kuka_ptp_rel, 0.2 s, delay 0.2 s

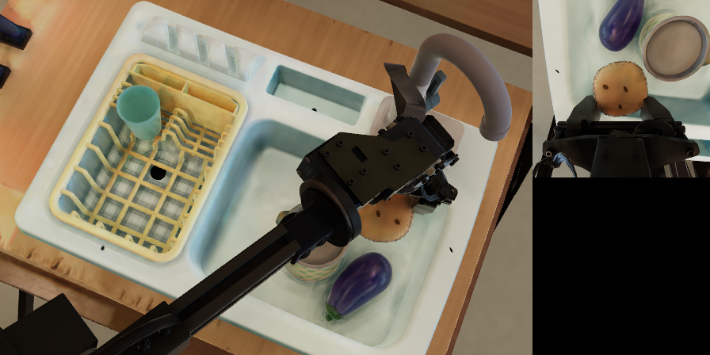R joints -30 15 -8 5 70 -36, 351 -195 111, 17 -2 -99, -6 100 -3, 43. Camera 120 -164 741, 30 11 -95, 35 -94 0

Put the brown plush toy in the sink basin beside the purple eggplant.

PTP_REL {A1 0.26, A2 0.48, A3 0.54, A4 -0.15, A5 -1.03, A6 0.82}
GRIP(38.2)
